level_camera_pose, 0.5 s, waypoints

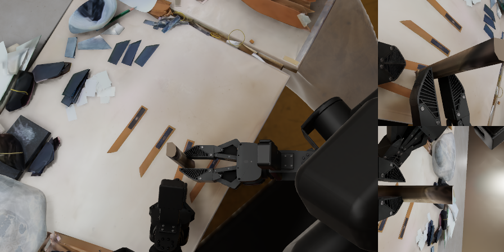R -4 1115 163, -96 29 5, 6 4 100, 24. L -26 1170 117, 8 76 64, 99 0 -12, 0. Camera 1205, 0 98 21, 100 0 0
R499779291404529505506504600024 L493793279508576564599500488000

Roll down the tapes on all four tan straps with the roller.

R497777289404527504506505600000 L492793280507576564599500489000
